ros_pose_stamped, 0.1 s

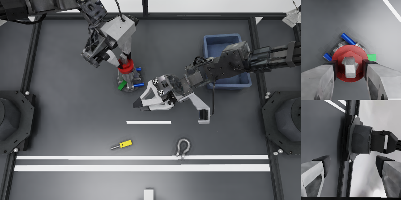R 18 18 154, -40 88 -26, -11 23 97, 57. L 155 69 151, -28 -37 -89, -79 61 -1, 30. Camera -130 -14 704, 29 1 -96, 0 -100 -1
right_pose: {position: {x: 0.0178, y: 0.0179, z: 0.1539}, orientation: {x: 0.168, y: -0.775, z: -0.595, w: 0.128}}
right_gripper: {position: 0.0572}
left_pose: {position: {x: 0.1547, y: 0.0691, z: 0.1506}, orientation: {x: 0.427, y: -0.873, z: 0.108, w: 0.212}}
left_gripper: {position: 0.0297}

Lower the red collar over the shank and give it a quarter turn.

right_pose: {position: {x: 0.0176, y: 0.0179, z: 0.1538}, orientation: {x: 0.169, y: -0.775, z: -0.595, w: 0.129}}
right_gripper: {position: 0.0574}
left_pose: {position: {x: 0.1545, y: 0.0703, z: 0.1505}, orientation: {x: 0.501, y: -0.833, z: 0.128, w: 0.198}}
left_gripper: {position: 0.0000}
